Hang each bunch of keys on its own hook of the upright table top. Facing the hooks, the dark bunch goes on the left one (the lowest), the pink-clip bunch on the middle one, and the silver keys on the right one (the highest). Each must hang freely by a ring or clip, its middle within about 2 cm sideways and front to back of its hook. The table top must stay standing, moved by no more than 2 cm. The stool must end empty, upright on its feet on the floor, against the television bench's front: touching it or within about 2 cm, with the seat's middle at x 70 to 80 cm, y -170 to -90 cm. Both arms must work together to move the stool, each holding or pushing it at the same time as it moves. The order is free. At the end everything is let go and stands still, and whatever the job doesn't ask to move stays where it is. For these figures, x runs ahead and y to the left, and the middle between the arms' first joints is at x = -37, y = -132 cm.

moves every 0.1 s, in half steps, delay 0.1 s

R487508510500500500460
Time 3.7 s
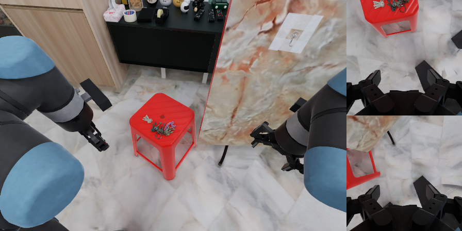C556 R574610289502600502569500427085 L449607304502600503569501428085

R472516521500500500460
R438536542500498500460
R413550557499496502468
R392564569499494502483
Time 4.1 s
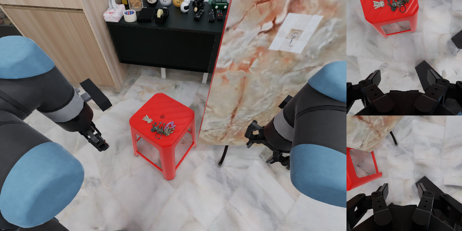C556 R565614296503600503569500428044 L449607304502600503569501428085

R390566572499494502494
R389566574
R389566574497496503500
R389566574497494503500
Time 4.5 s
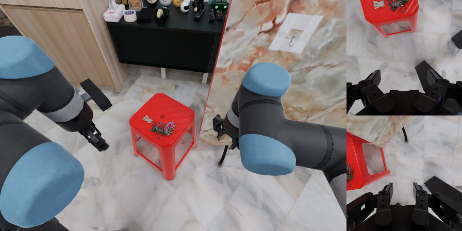C556 R545625309502600502571500430038 L449607304502600503569501428085

R387564575499492502500
R387564575499494502500
R389564576497494500500
R390564575497494500500
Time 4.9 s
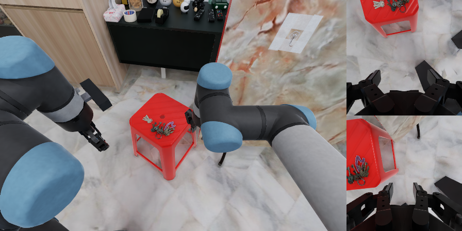C556 R525637323500600501574501433038 L449607304502600503569501428085

R389564574498494499500
R389564574499494502500
R389564574
R401570568499496502500
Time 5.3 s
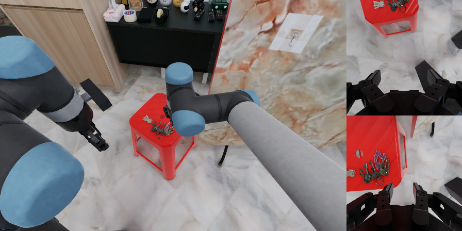C556 R505648337500600501577501436038 L449607304502600503569501428085

R411578559
R445580535498496499500
R472576515
R494556500
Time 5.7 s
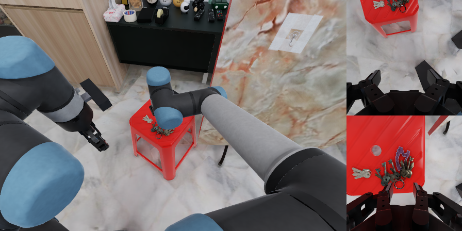C556 R494662346500600501578500437038 L449607304502600503569501428085

R498540499
R500520494
R501512493
R501508493
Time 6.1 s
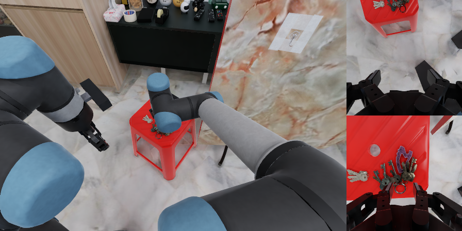C556 R493665346500600501578500437038 L449607304502600503569501428085

R500506494
R500506494
R501504496
R500504497
hold
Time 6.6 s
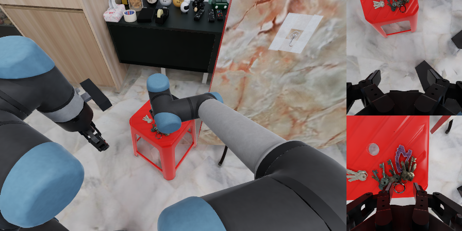C556 R493666345500600500578500437038 L449607304502600503569501428085

hold
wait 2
R507512501
R512524502
R517540501
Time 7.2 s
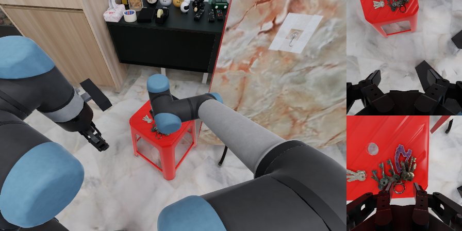C556 R494668345500600500578500437038 L449607304502600503569501428085

R517548501
R514544502
R507536504
R503526503
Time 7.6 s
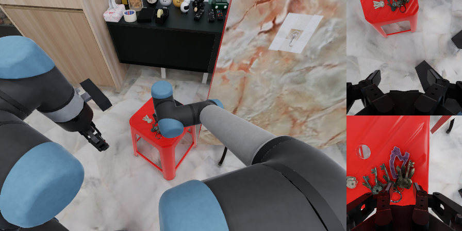C556 R496676346500600500578500437038 L449607304502600503569501428085

R502522501
R503514500
R502510501
R502506501
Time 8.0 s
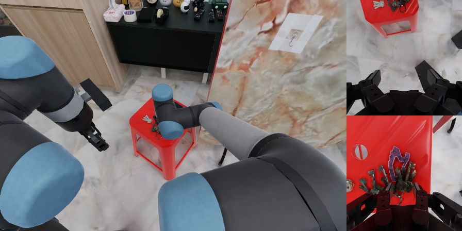C556 R496678346500600500578500437038 L449607304502600503569501428085

R500504500
hold
hold
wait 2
R502498501500498500462
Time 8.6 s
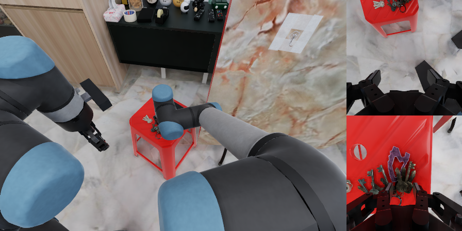C556 R496679346500600500578500437038 L449607304502600503569501428085

R502498501499498502462
R500496500499500502463
R500494500500500500476
R500492500500500500476
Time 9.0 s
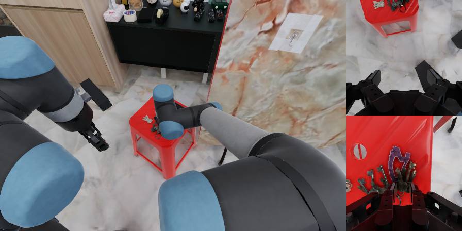C556 R497679345500600499578500438024 L449607304502600503569501428085

R500490503502500501476
R499480502
R500472503
R500460503
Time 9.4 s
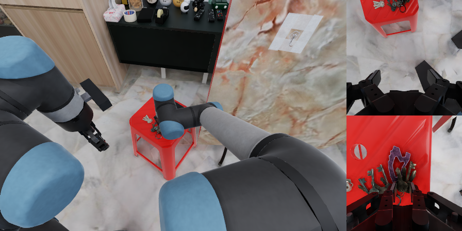C556 R497677345500600499578500438024 L449607304502600503569501428085

R499452504
R499454504
R499460504
R499474504
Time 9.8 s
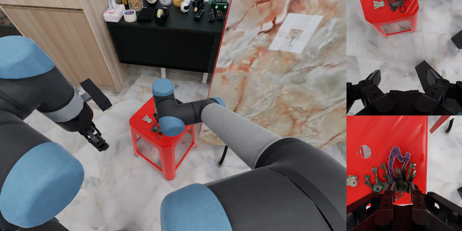C556 R497670345500600499578500437024 L449607304502600503569501428085

R499482504
R499490504
R499492504
R500494503
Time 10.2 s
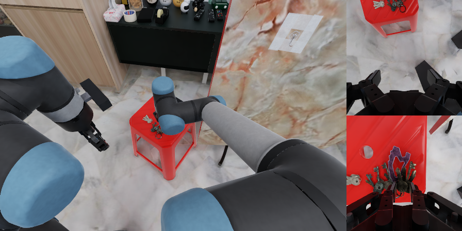C556 R497669346499600500578500438024 L449607304502600503569501428085

hold
hold
hold
hold
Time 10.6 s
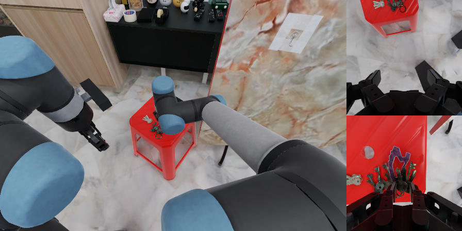C556 R497668346499600500578501438024 L449607304502600503569501428085

R500486500
R500472500
R504434498502500501490
R508408496505502504490
R541392482511504512490
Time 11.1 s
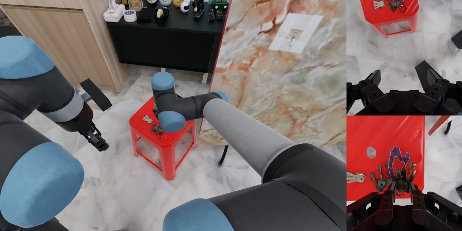C556 R497659345499600501578502437024 L449607304502600503569501428085

R571396471517508520490
R608410458523508525490
R623422457528510526490
R635432457535508524490
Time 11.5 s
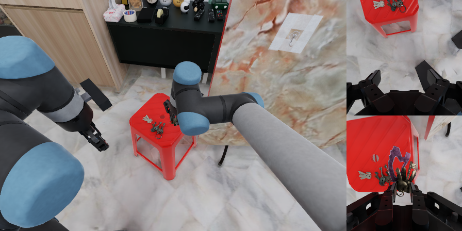C556 R514641339485598515573521435024 L449607304502600503569501428085

R639432462538510524490
R639432468541508519490
R640430474544508516490
R640432479549506510490
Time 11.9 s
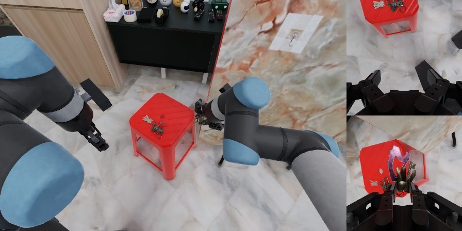C556 R539628333474588540566546440024 L449607304502600503569501428085

R643432482552506507490
R643432485554504501490
R642432486555504497490
R644432490554504488490
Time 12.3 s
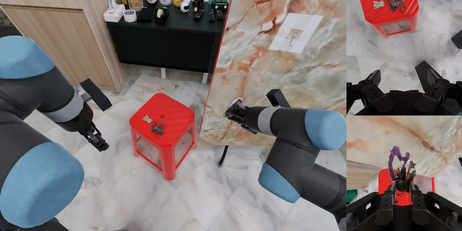C556 R565615331474569568563565458024 L449607304502600503569501428085

R644432493553506484490
R646432494551504477490
R644432496549504473490
R644434496545504468490
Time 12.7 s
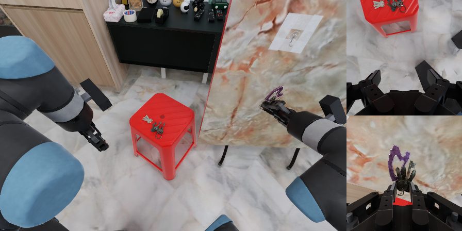C556 R592601330484545588571567478024 L449607304502600503569501428085

R646434497541504467490
R646436497536504463490
R645434499532504462490
R645434499528504461490
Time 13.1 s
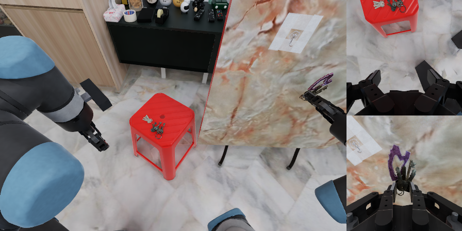C556 R621587329496523597587549492024 L449607304502600503569501428085

R648432498524504462490
R639438512520504464490
R629446527516504469490
R584470552510502479490
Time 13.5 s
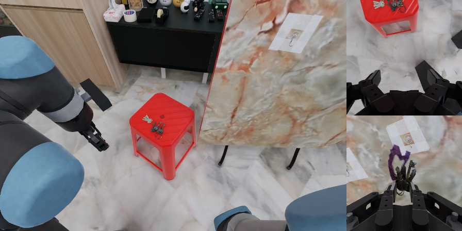C556 R643576331502512599595532495024 L449607304502600503569501428085

R547488565505502488490
R512504557
R506506536
R500506516
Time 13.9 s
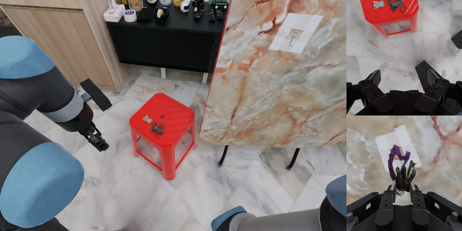C556 R649574340503510600596526495024 L449607304502600503569501428085

R501504508
R500504503
R502504501
R502506501
R502506501
R502504501
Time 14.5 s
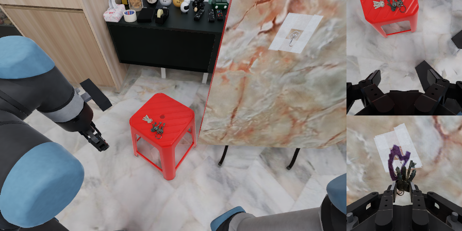C556 R649575341503510599596527495024 L449607304502600503569501428085

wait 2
R501504508
R501506517496500502490
R506508531492500501490
R508510538487500500490
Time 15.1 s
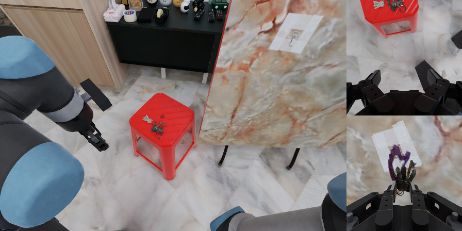C556 R649576344503512599596528494024 L449607304502600503569501428085

R507508542488500498490
R505508538490500499490
R504504529
R504502524
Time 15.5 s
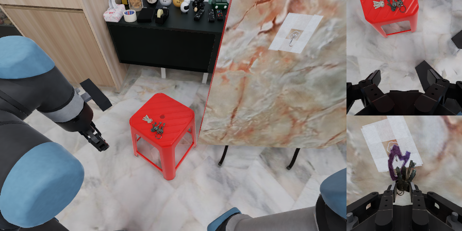C556 R650578351503518598596527492024 L449607304502600503569501428085

R502502520
R501504517
R498510509
R497512503
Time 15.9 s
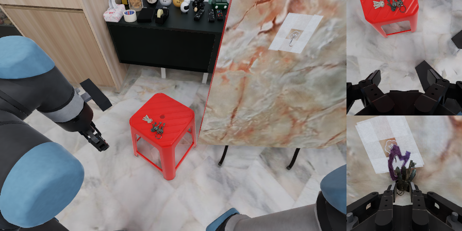C556 R651578354503518598596527492024 L449607304502600503569501428085

R497512500
R497508500
R498506499
R498504499
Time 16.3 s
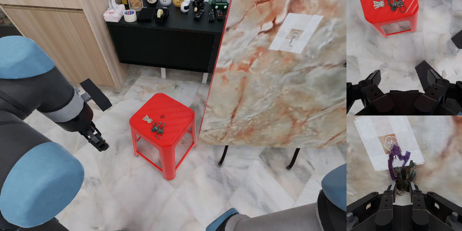C556 R650580354503518598596527492024 L449607304502600503569501428085

hold
hold
R500502500500500500540
R500502500500500500540
R500502500500500500540
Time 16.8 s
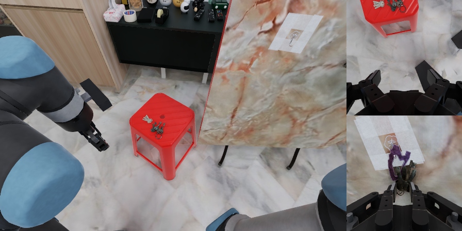C556 R650580354503518598596527492033 L449607304502600503569501428085

R500500500500500500540
R499498486500500500537
R499496473500500500525
R486494439498498496513
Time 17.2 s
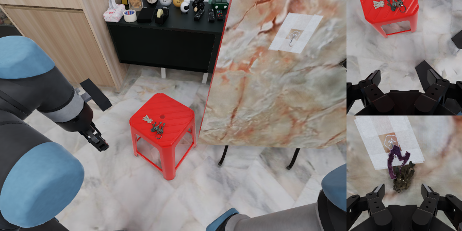C556 R650580352503518598596527492080 L449607304502600503569501428085

R474492416496496492500
R428514424491490482500
R394534453488486474500
R361556485483478465500
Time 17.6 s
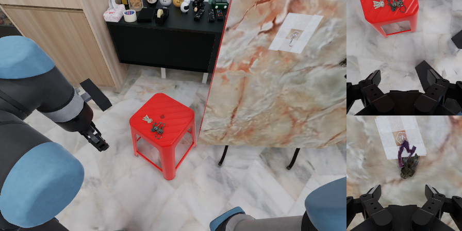C556 R639583340500523597598518496081 L449607304502600503569501428085

R358560498481476461500
R354564506479470456500
R354566506477466452500
R354566506476460448500
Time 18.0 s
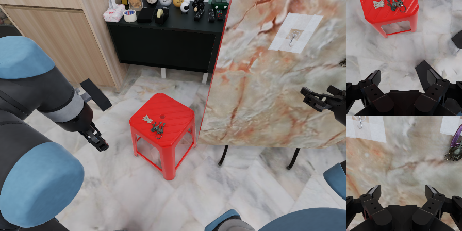C556 R614594340491537593599492513081 L449607304502600503569501428085

R353566507475456445500
R356564507477450444500
R356564507477444444500
R361562506478440445500
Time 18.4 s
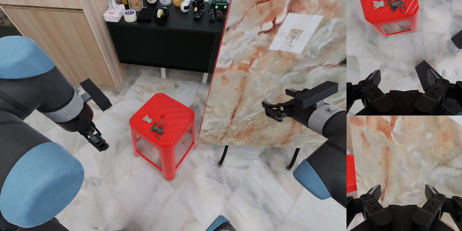C556 R587607341480556581582465545081 L449607304502600503569501428085

R366558507480438446500
R376554508483436446500
R377554509484434447500
R384552510486434452500
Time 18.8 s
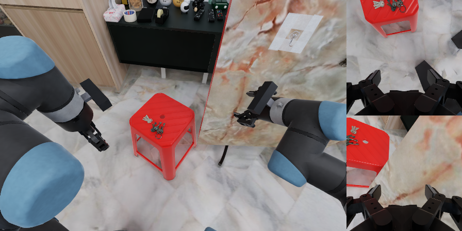C556 R561619343472575560537450578081 L449607304502600503569501428085

R384552510486432454500
R388550513486430454500
R388550513488428456500
R388550515488428458500
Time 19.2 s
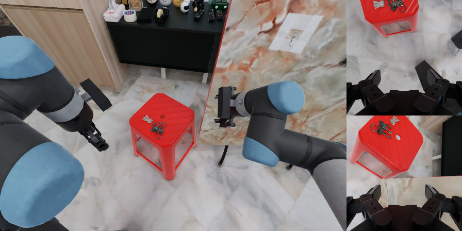C556 R543628344473586543492453588081 L449607304502600503569501428085

R388550515488426461500
R387550517487424463500
R387550517488424464500
R384552517489424467500
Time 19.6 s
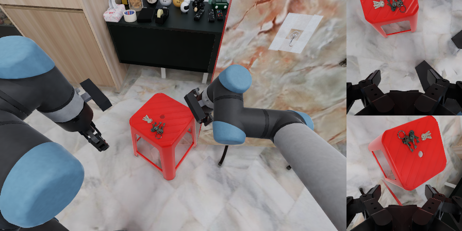C556 R520639347480595522437470572081 L449607304502600503569501428085

R380554519487424468500
R374558522486422470500
R370560524488422471500
R377570525488428474500
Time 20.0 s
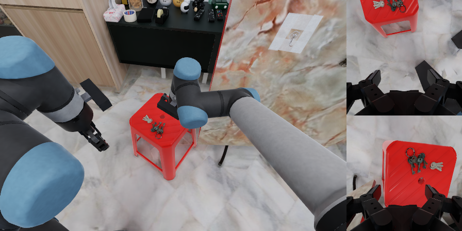C556 R500649350490599507409488540081 L449607304502600503569501428085

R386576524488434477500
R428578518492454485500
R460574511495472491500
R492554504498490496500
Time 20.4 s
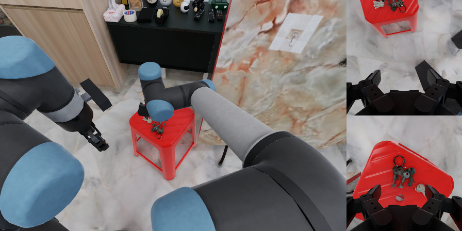C556 R485663353499600500400500510081 L449607304502600503569501428085

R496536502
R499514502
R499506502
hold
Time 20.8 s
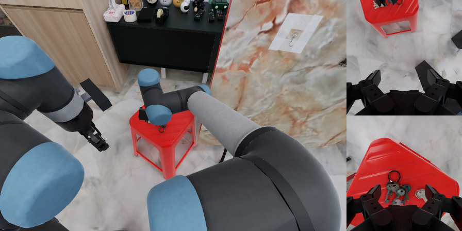C556 R485667353501600499400501508081 L449607304502600503569501428085

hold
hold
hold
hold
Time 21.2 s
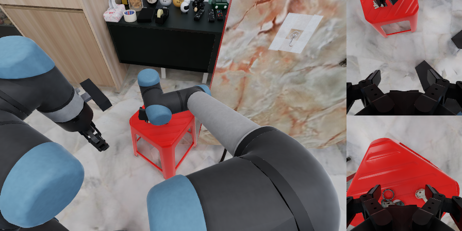C556 R484667353501600499400501508081 L449607304502600503569501428085

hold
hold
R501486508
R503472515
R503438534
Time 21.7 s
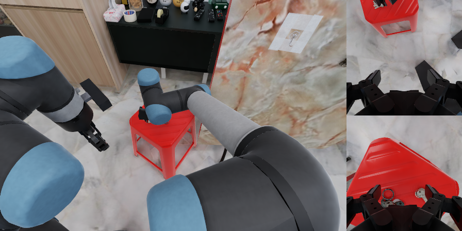C556 R485664355501600499400501508081 L449607304502600503569501428085

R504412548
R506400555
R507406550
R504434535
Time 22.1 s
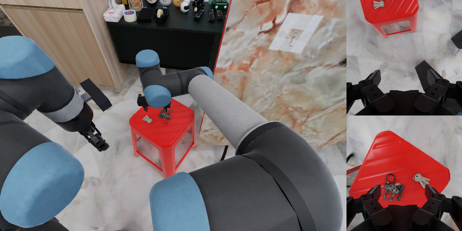C556 R485648364501600499400501508081 L449607304502600503569501428085

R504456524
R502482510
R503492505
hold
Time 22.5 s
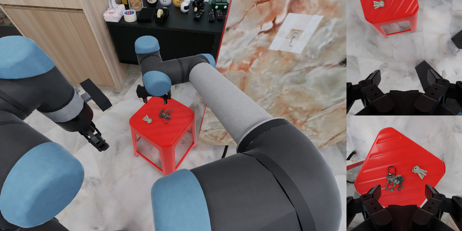C556 R485645366501600499400501508081 L449607304502600503569501428085

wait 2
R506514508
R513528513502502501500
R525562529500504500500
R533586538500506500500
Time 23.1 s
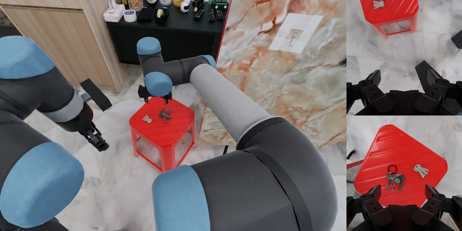C556 R488651369500600500400500509081 L449607304502600503569501428085

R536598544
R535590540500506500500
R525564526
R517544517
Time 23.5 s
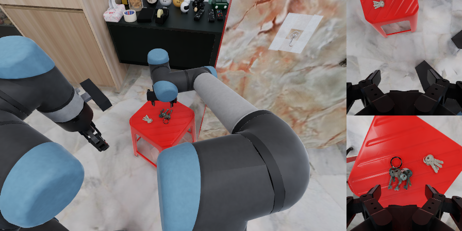C556 R493665376501600500401501512081 L449607304502600503569501428085

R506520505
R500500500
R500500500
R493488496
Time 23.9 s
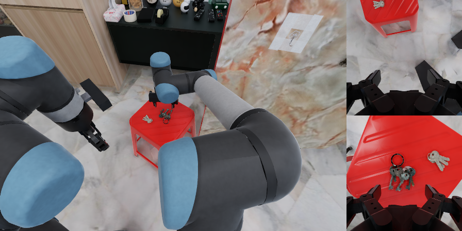C556 R493666376501600499401501512081 L449607304502600503569501428085

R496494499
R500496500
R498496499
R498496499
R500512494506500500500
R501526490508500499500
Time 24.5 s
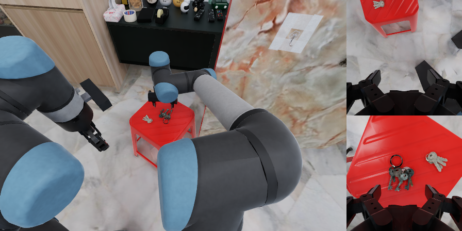C556 R493666376501600500401501512081 L449607304502600503569501428085

R504550483514500499500
R504562480517500499500
R503560481514500499500
R499546489508500499500
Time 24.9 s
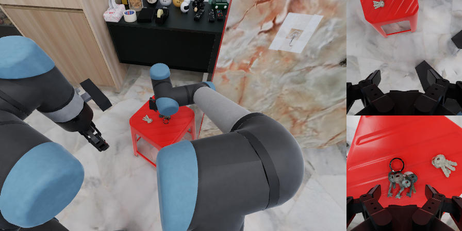C556 R494676373502600510401500512081 L449607304502600503569501428085

R500532494
R498530496
R498522496
R498518496
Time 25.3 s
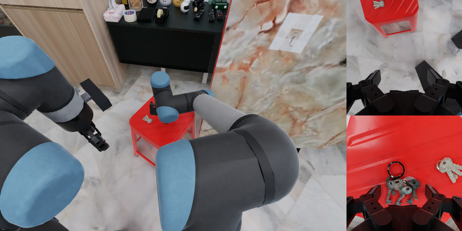C556 R494680373501599511401500512081 L449607304502600503569501428085

R501510496
R501508496
R500508494
R500508494
R500508497
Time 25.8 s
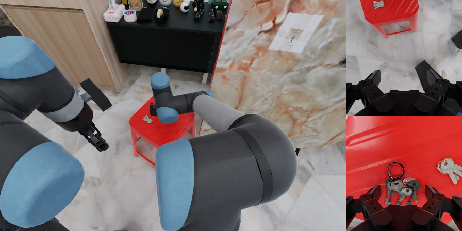C556 R494681372502599511401500512081 L449607304502600503569501428085

R500504497
hold
hold
hold
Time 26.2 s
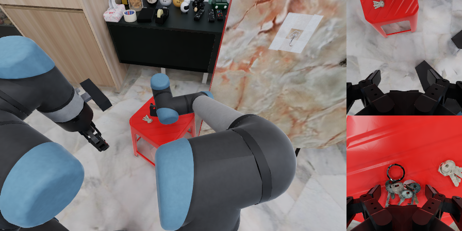C556 R494682372502599511401500512081 L449607304502600503569501428085

hold
R499498502500500500460
R499496502500500500460
R500496500500500500460
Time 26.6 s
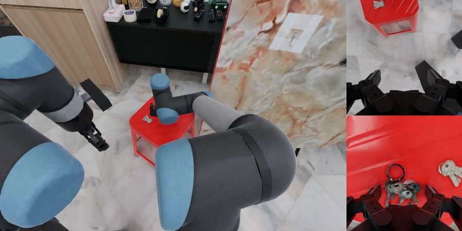C556 R494682372502599511401500512066 L449607304502600503569501428085

R500496500500500500460
R500494500500500500460
R500492500500500500460
R500482503500500500460
